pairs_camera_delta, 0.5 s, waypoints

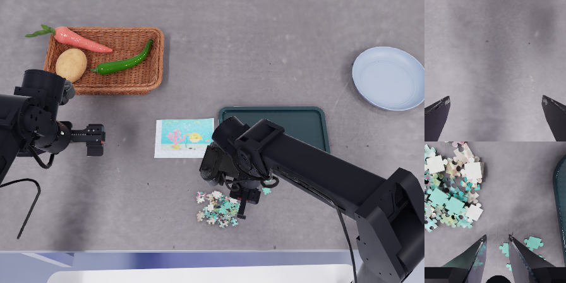R 76 107 848, -2 43 90, 27 -87 42, 20. L -285 11 769, -2 19 98, 100 -1 2, 87. Camera 848, 1 -41 -91

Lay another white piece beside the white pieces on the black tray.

R: position x=-64 y=+4 z=-4 rotation rx=-0.5 ry=-4.4 rz=-4.1 grip=-1 | L: position x=+0 y=+0 z=+0 rotation rx=+0.0 ry=-0.1 rz=+0.0 grip=+1
